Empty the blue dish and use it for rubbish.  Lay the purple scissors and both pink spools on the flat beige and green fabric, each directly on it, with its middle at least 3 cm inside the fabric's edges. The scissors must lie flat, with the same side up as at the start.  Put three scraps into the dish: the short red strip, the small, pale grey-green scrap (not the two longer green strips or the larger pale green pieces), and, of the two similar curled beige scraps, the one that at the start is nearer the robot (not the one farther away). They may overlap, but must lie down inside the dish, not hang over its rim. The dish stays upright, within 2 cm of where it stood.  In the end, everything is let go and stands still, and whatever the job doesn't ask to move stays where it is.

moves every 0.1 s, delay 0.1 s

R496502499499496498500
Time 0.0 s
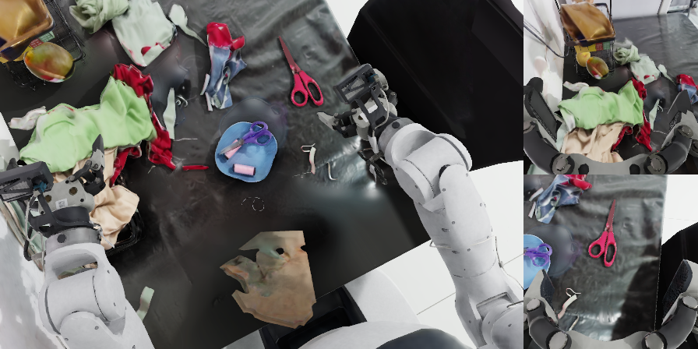C584 R539737313453559565580499559121e606731210 L421697281471526592595499531121e465725162

R492503497499492495500
R488505497499488492500
R484506495498485491500
R483506496498484490500
R483506497499483490500
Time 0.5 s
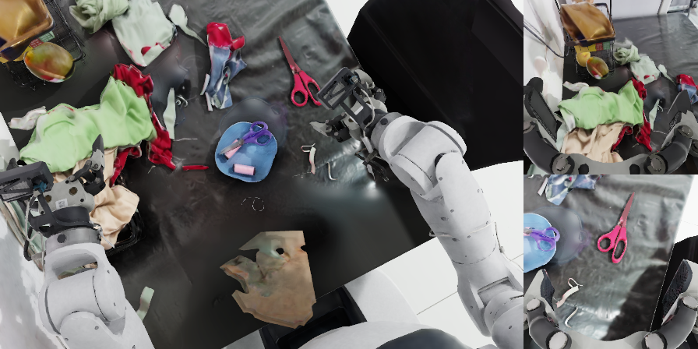C584 R534740310448567553567493574121e607730217 L421697281471526592595499531121e465725162

R484506497499483490500
R484506496498484490500e507490536
R484505497498484490500e507487538
R486506498499484489500
R485506497499484490460
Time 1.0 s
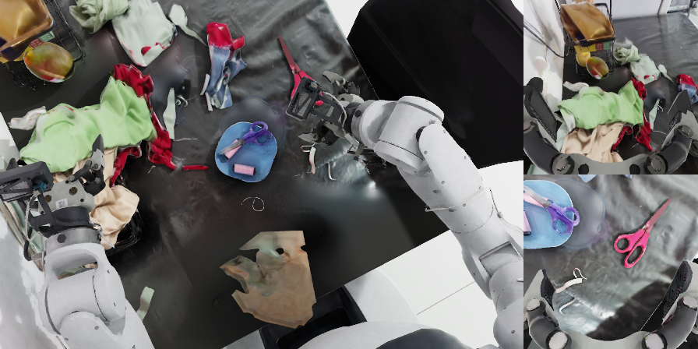C584 R525744307447577535542487590121e609726232 L421697281471526592595499531121e465725162

R483506496498484490460e499483536
R483506497498484490460e499479539
R487506499499484489479
R486506498499484490491
R483505497498483490500e486479531
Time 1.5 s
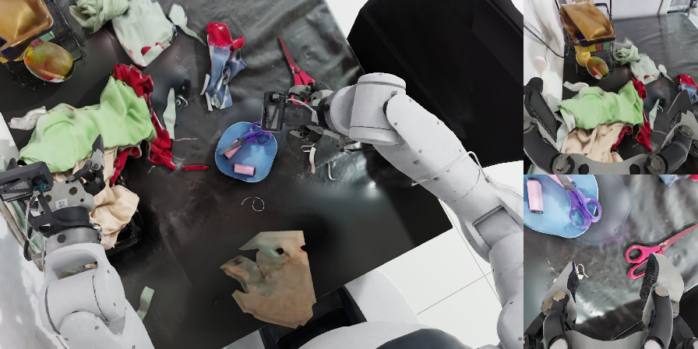C584 R517748304455588516507486599070e605718250 L421697281471526592595499531121e465725162

R482505496498483490500e486475533
R486505500500484489500
R485506498499484490500
R484505497498485491500e481470527
R490502500499491494500e489475520
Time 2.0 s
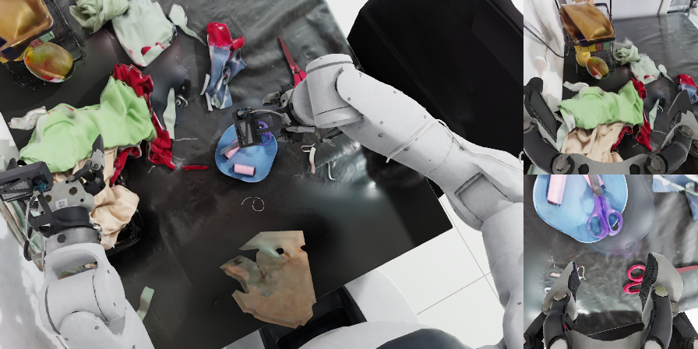C584 R508752300469595499475492596069e596707263 L421697281471526592595499531121e465725162

R493501502501493494500
R493503499500492494500
R491502497499492495500
R493502499499493496500e489481511
R496501500500496498500e495482511
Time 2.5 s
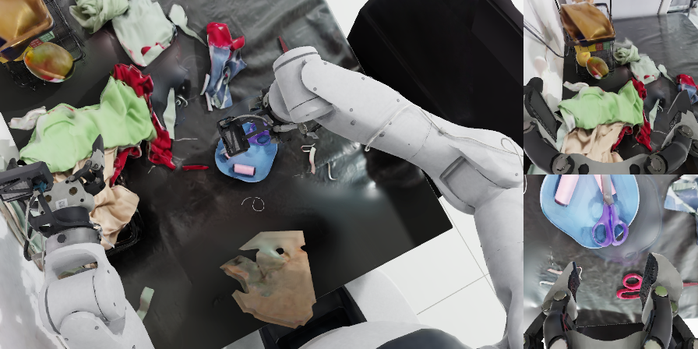C584 R504753299478597494461496592069e589700269 L421697281471526592595499531121e465725162

R497501502501496497500
R497502501500495496500
R494502498499494496500
R495501499499496497500e491482508
R497500500e497484508
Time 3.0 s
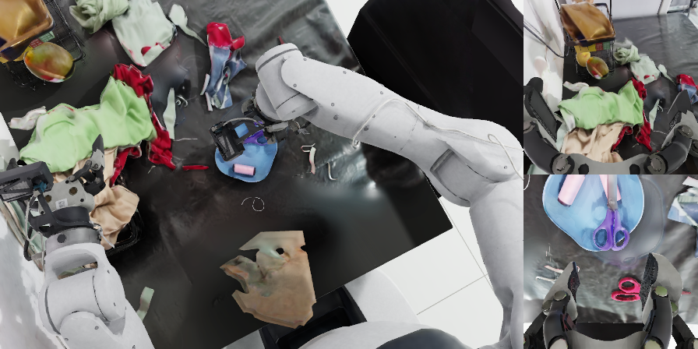C584 R501754298484598491452501588069e584694272 L421697281471526592595499531121e465725162

R502499505
R502500502
hold
hold
hold
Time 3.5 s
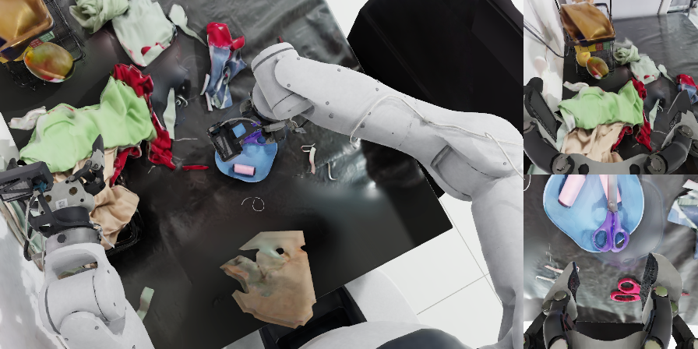C584 R501754298485599491452501587069e583690274 L421697281471526592595499531121e465725162

hold
hold
R500508500502500497500
R501517500504501493500
R500522498505501491500
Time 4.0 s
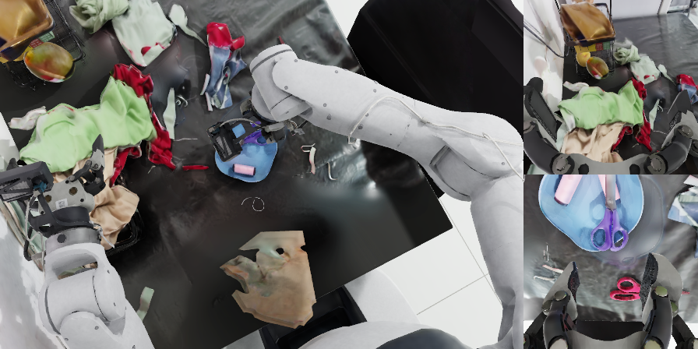C584 R502756299488599493452500588069e582690274 L421697281471526592595499531121e465725162

R500523497505500490500e482492500
R500522497503500493500e485489502
R501519502503500496500
R501517502
R500516498
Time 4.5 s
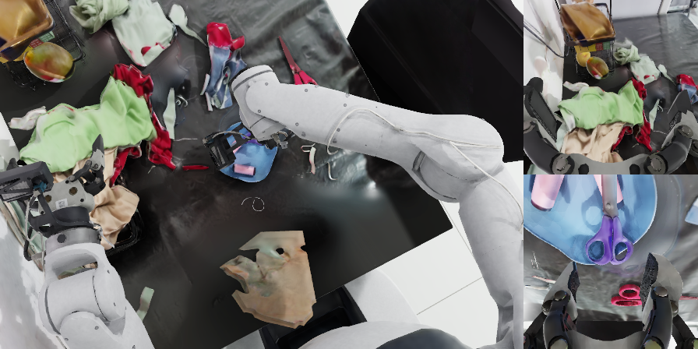C584 R502767299499600500453500588069e575688273 L421697281471526592595499531121e465725162

R500511498e496492502
R501508499e496488504
R502502504502499499460
R501500502501500499460
R500500500500500500460
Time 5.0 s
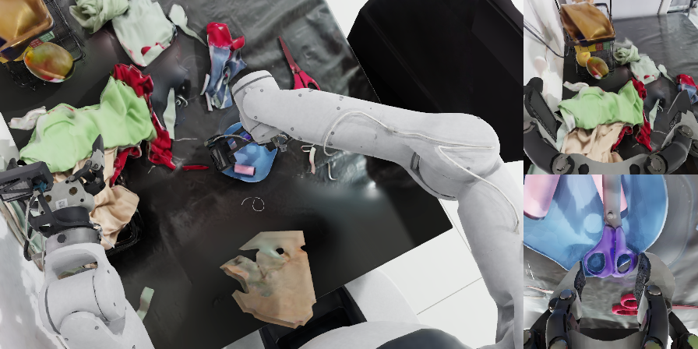C584 R502771298500600500453500588055e574687273 L421697281471526592595499531121e465725162

R499500500500500500460
R500500500500500500460
R500500500500500500460
R500488499
R500477499
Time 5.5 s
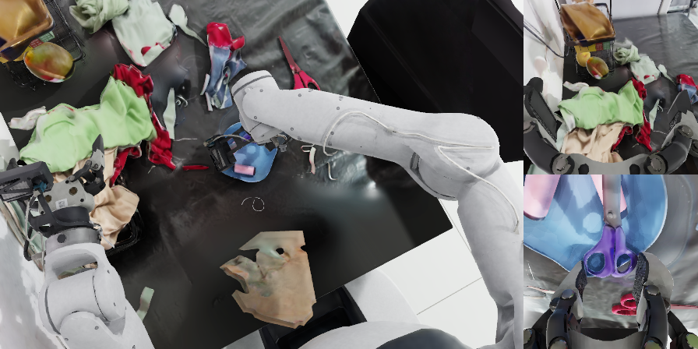C584 R502770298500600500453500588052e574686274 L421697281471526592595499531121e465725162

R499471496
R500472491e507478509
R500483493e504482507
R501493502
hold
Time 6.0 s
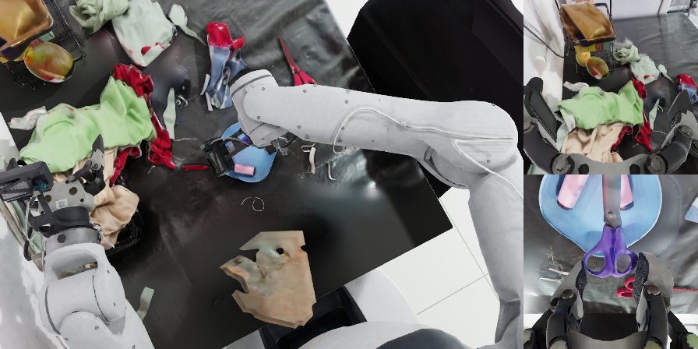C584 R502760295500600500453500588052e577680277 L421697281471526592595499531121e465725162

hold
hold
R504500487500497500490
R507500474500494500490
R510500466500492499490
R511501465500492499490e510488505
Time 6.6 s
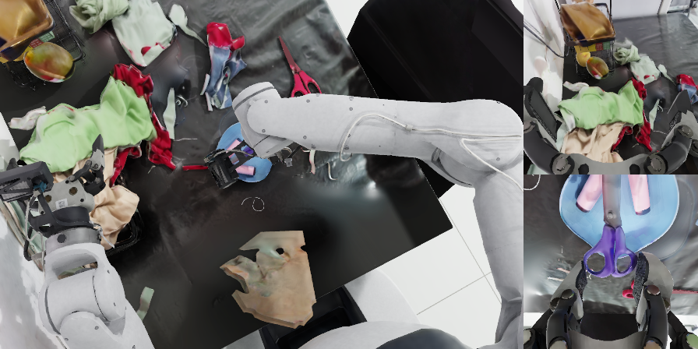C584 R504759288500600500449500586052e580679277 L421697281471526592595499531121e465725162

R510500465500491500490e509485505
R508498481501494500490
R507499479500495500490
R508500471500493500490e503490502
R510500464500491500490e501488503
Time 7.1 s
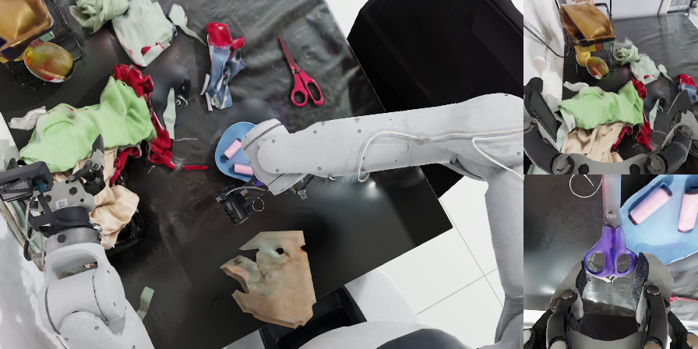C584 R508759273500600500439500579052e583676279 L421697281471526592595499531121e465725162

R508499478501494499490
R507499477500495499490
R508499470500493500490
R509499464500491500490e497491501
R507500476500494500490e495488501
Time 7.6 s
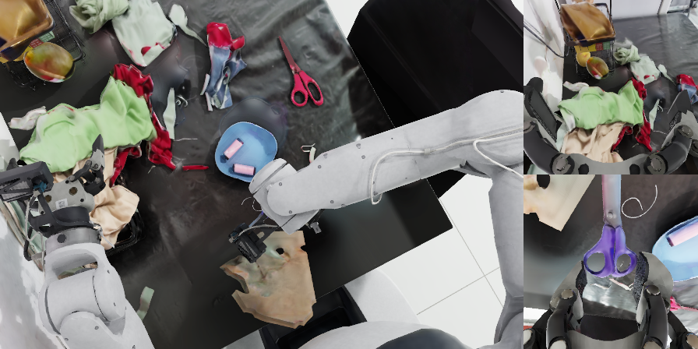C584 R512759258500600500430500571052e584673279 L421697281471526592595499531121e465725162

R506499477500494500490
R508499470500493500490
R510500463500491500490
R507500475500494500490e490492500
R507500475500494499490e487490499
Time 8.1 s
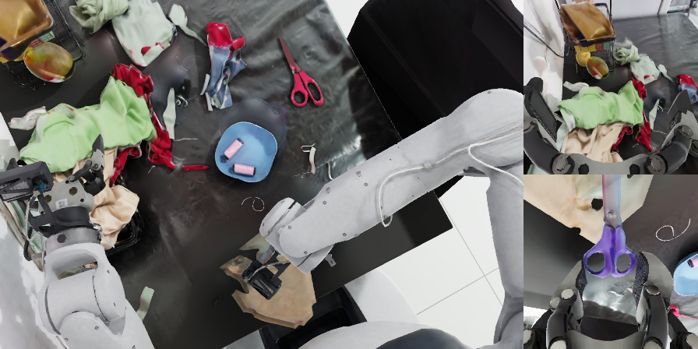C584 R516759244500600500422500563052e581670279 L421697281471526592595499531121e465725162

R507499471501492500490
R509500463500491500490
R507501475500494499490
R506510478499492499490e484498496
R506517477500491500490e482500495
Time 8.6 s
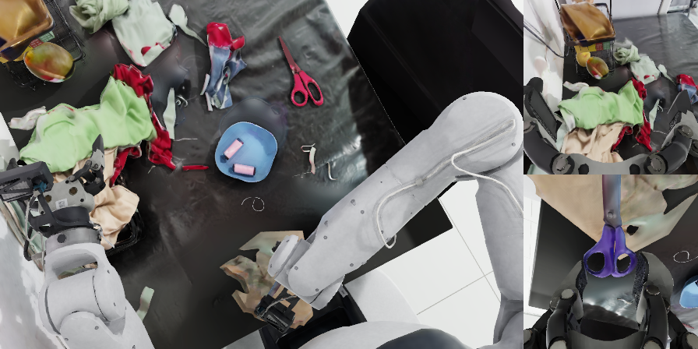C584 R519760231501600500416501553052e575669278 L421697281471526592595499531121e465725162

R507518478501490500490
R506514482499492500490
R504514489499496499490
R501514496
R500513498
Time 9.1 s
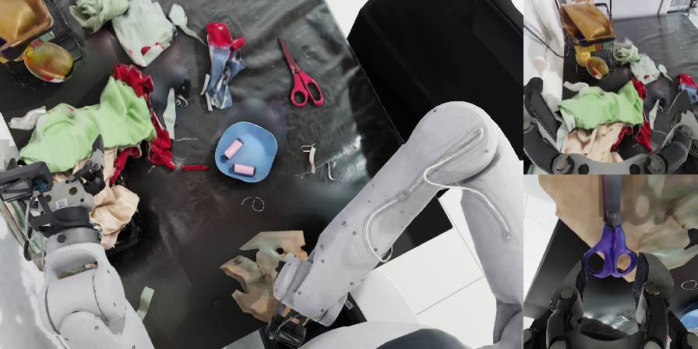C584 R521767224501600500410501543052e569672276 L421697281471526592595499531121e465725162

R500510499
R500508499500499500490e496500499
R500508499e496500499
R500507500
R500505500
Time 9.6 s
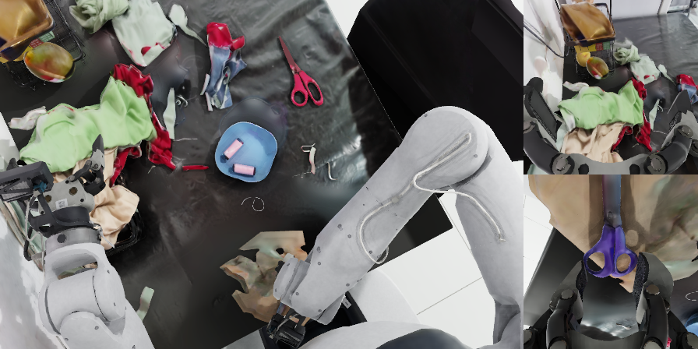C584 R521772223501600500410501543052e568673275 L421697281471526592595499531121e465725162

R500504499
R500504499
R500503499500499500514
R499500499500499500512
R499500499500500501509
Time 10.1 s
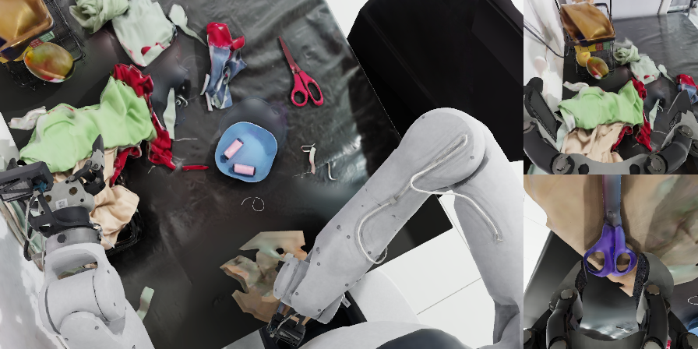C584 R522774223501600500409501542053e567674275 L421697281471526592595499531121e465725162

hold
hold
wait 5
R500487501
R500474501
R489468517500503500500
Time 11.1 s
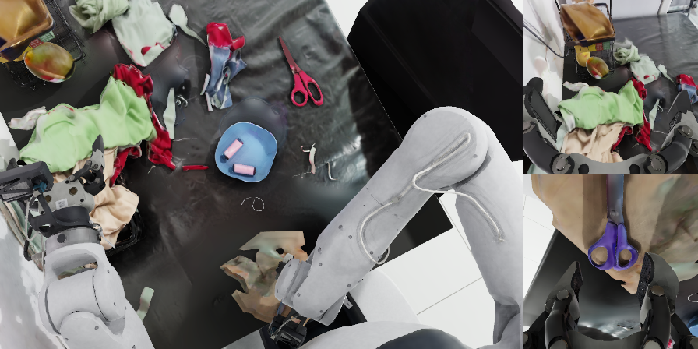C584 R522771223501600500409501542062e568673276 L421697281471526592595499531121e465725162

R482469533500506500500
R478481541501507501466
R479493538501506501466
R481499535501506501478
R488499522501504501495
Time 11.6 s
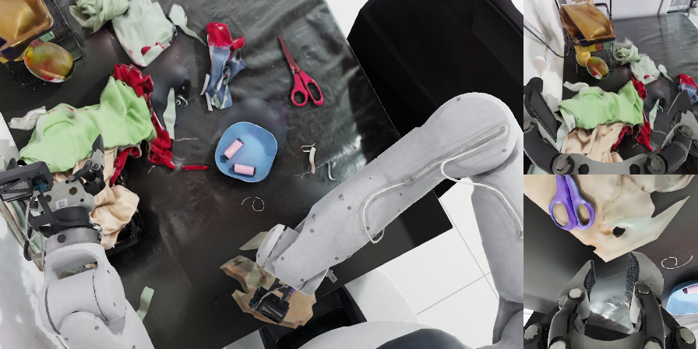C584 R514761237501600499413501549032e572665278 L421697281471526592595499531121e465725162

R488499522500503500500
R485499528500503500500
R481499535501505501500
R488499521500503500500e501505500
R487499521500503500500e500506499
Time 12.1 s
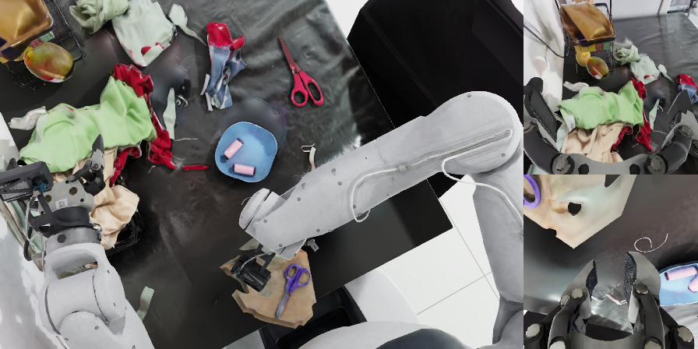C584 R507761250501600500416501554029e572665278 L421697281471526592595499531121e465725162

R484500526500504500500
R482499533500505501500
R488499520
R488500521500503500500
R484500526500503500500
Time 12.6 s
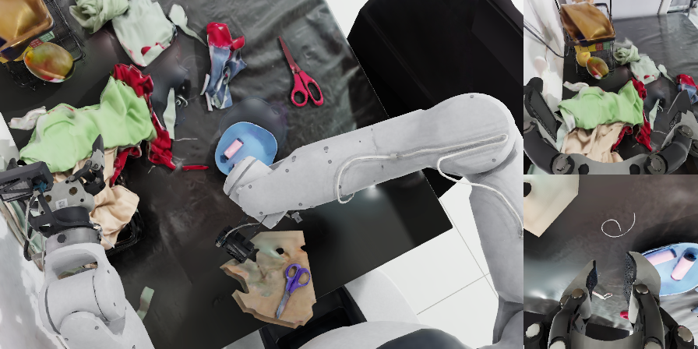C584 R501762263501600499419501559029e571666278 L421697281471526592595499531121e465725162

R481499533501505500500
R488499520500503500500
R487499519500503501500e493507497
R486500523500503501500
R486500525500504500500
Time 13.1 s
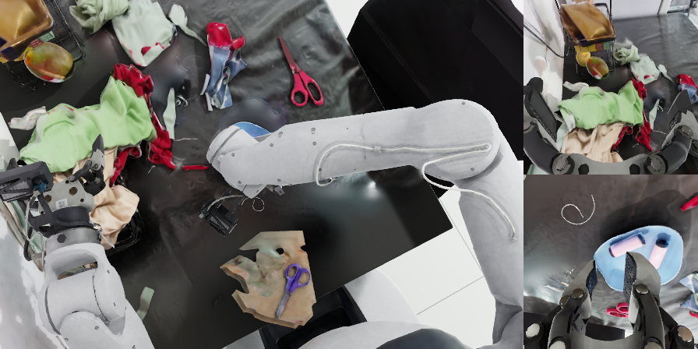C584 R495761274501600499422501563029e567668276 L421697281471526592595499531121e465725162

R488500519
R491499511
R493499509500502501500
R493500509
R494500509
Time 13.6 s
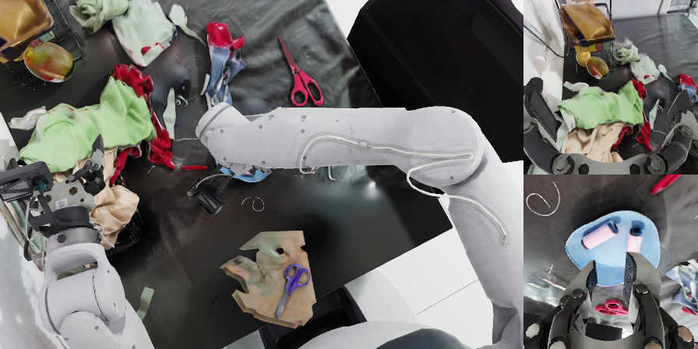C584 R491762283501600499425501566029e563670274 L421697281471526592595499531121e465725162

R494499507500501500500e491496496
R495499506e491495496
R496498508
R496499507501501500500
R496499507
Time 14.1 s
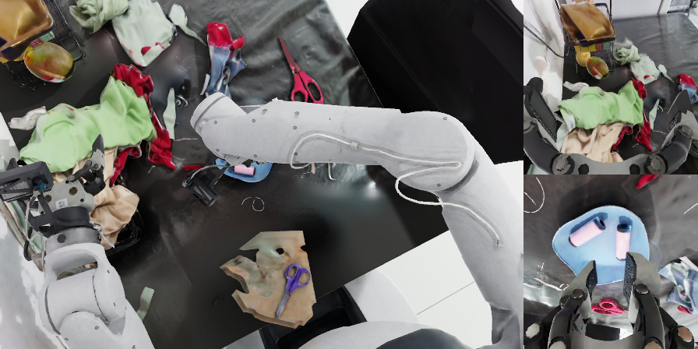C584 R488762287500600499426501567029e559669273 L421697281471526592595499531121e465725162

R497500504
R498500501
hold
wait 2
R498509503
R497519505
